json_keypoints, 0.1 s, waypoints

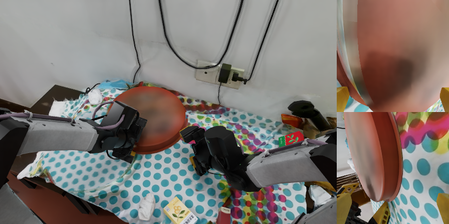R 293 -68 65, 66 51 -56, -44 -34 -83, 89. L 334 107 46, 53 -26 -81, 73 -34 59, 94. Camera -97 -6 674, 66 1 -75, 1 -100 0
{"right": {"points": [213.9, -128.6, 132.5, 316.8, -49.0, 110.8, 268.5, -86.6, 20.1]}, "left": {"points": [270.6, 138.6, 143.2, 375.9, 88.1, 80.1, 292.5, 126.5, 12.7]}}

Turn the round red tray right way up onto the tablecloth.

{"right": {"points": [214.6, -129.4, 132.6, 316.8, -48.8, 111.0, 268.5, -86.7, 20.0]}, "left": {"points": [283.5, 131.8, 152.9, 389.8, 83.0, 90.0, 306.7, 121.9, 22.5]}}
